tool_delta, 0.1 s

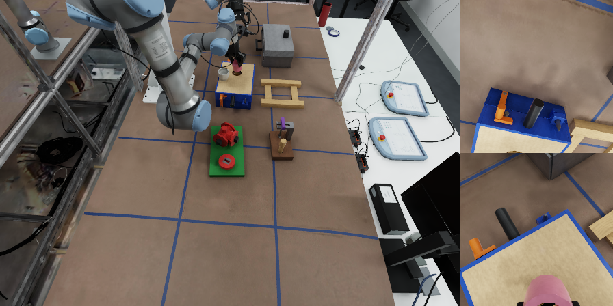R 43 814 1185, 19 95 26, 80 0 -60, 50. L 63 764 1412, 13 83 -54, 98 -1 22, 80. Camera 986, 1 82 58, 100 -1 0

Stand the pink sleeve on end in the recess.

R495501513500500500460 L500500500500500500499
